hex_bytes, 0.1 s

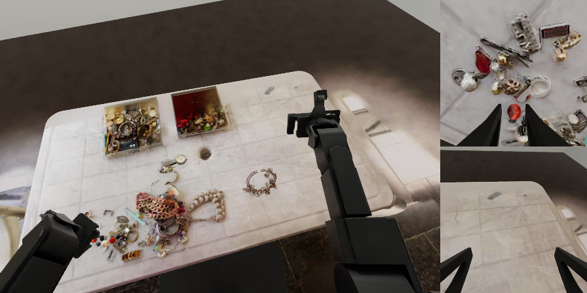R 289 500 405, 7 50 86, 99 -15 0, 99. L -365 635 47, 0 100 0, 53 0 85, 28. Base. Camera 650, 1 87 50, 100 -1 0

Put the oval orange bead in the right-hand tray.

800800800800800800026800800800800800800C54800800800
